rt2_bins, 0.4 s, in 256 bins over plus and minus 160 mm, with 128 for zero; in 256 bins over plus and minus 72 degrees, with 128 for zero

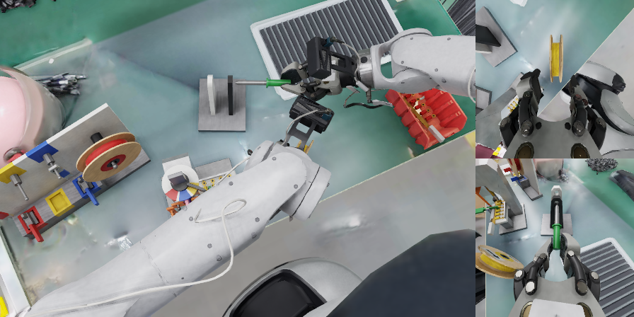R 445 -298 130, 58 72 -38, 78 -63 0, 13. L 301 -197 138, 14 -33 -93, -92 -38 0, 51. Camera 224 2 891, 20 -16 -97, -62 -78 0

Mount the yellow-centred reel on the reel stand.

0 128 128 128 128 128 128 255 131 120 105 128 128 128 144
